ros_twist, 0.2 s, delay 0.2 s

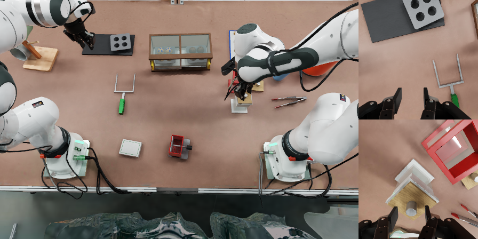R 237 -333 132, -24 -24 -94, 70 -71 0, 50. L 427 415 241, 0 0 -100, -25 -97 0, 41. Camera -234 -27 1034, 36 1 -93, 1 -100 -1

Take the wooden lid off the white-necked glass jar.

right_twist: {linear: {x: -0.002, y: 0.002, z: 0.006}, angular: {x: 0.01, y: 0.00, z: 0.01}}
right_gripper: {position: 0.010}
left_twist: {linear: {x: 0.000, y: 0.000, z: 0.000}, angular: {x: 0.00, y: 0.00, z: 0.00}}
left_gripper: {position: 0.040}
